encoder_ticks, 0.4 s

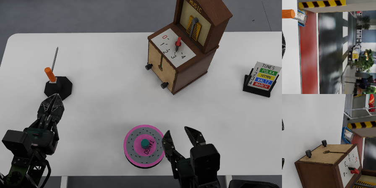R joints -3 -58 45 -154 -63 26 -70, 348 -98 200, 85 17 -49, 21 -98 1, 41. L joints 12 70 -34 -125 45 -17 41, 456 250 180, 98 -13 -16, -13 -99 -1, 0. Camera 139 -4 858, 44 1 -90, 0 -100 -1
2016,1392,2559,291,1329,2345,1254,41,2185,2840,1662,631,2560,1851,2509,0

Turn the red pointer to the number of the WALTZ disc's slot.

2016,1392,2559,291,1329,2345,1254,42,2239,2861,1669,666,2541,1759,2519,0
